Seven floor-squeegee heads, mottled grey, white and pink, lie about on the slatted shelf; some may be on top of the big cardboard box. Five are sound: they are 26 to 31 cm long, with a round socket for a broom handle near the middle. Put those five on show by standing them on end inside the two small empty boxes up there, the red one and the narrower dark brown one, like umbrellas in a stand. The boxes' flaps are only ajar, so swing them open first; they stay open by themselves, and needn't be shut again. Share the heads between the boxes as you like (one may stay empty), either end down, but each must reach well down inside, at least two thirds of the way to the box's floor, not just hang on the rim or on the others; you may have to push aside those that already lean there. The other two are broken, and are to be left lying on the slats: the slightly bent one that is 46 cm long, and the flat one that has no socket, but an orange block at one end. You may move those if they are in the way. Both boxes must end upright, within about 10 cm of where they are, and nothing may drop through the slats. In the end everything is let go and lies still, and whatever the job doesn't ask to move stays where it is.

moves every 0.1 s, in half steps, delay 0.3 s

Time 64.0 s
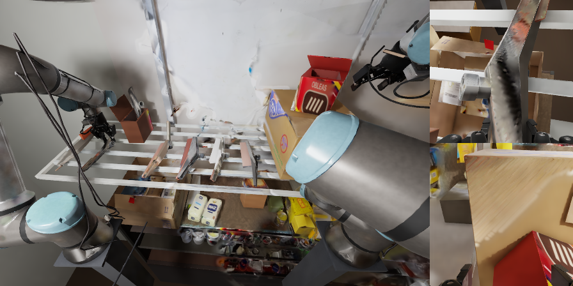C541 R638565402504588547400502503088 L351660446519596481402519498041

L500492500
L501496502
hold
hold
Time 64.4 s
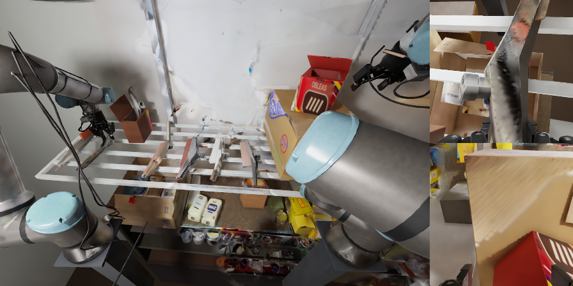C541 R638565402504588547400502503088 L351657446519596481402519498041

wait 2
L499490509505496502490
L493456533516488507490
L486398563534476515490
L477328597555460520490
L472250620577444522490
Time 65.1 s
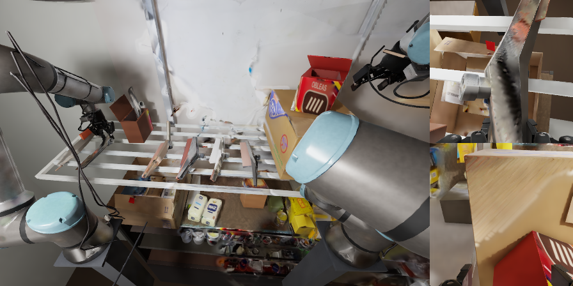C541 R638565402504588547400502503088 L351656447519596482402519497041

L477284597565452518490
L475226596580442512490
L484292564559456507490
L483226560576446503490
